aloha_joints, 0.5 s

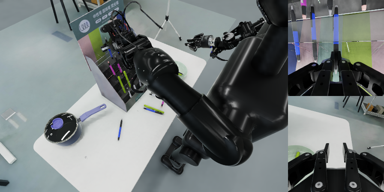R joints -19 -80 60 118 69 10 33, 358 -426 207, 87 -9 -49, 5 -96 27, 30. L joints -111 0 39 -47 22 -11 17, 633 22 356, 81 -25 -53, 27 96 -5, 8. Camera 103 451 860, 32 -45 -84, -82 -58 0
[-1.940, 0.000, 0.675, -0.826, 0.384, -0.200, 0.296, 0.10, -0.337, -1.390, 1.054, 2.068, 1.203, 0.179, 0.569, 0.34]

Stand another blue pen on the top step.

[-1.938, -0.003, 0.675, -0.829, 0.384, -0.199, 0.296, 0.00, -0.337, -1.390, 1.054, 2.068, 1.203, 0.179, 0.569, 0.34]
